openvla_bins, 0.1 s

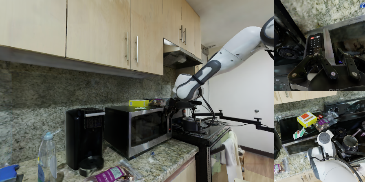R 245 198 843, -20 88 43, -92 -2 -39, 46. Camera 353, 0 -100 4

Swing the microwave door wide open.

128 130 129 128 128 128 132
